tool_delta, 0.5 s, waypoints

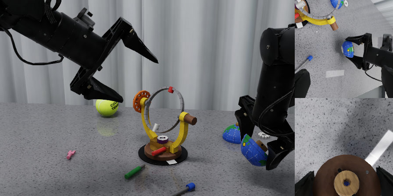R 219 316 627, -2 96 29, 41 27 -87, 73. L -25 162 594, 75 57 33, 62 -79 -3, 87. Camera 391, 0 32 95, 100 0 0

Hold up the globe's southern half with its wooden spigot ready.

R395467476517448549460 L500503500499500499501
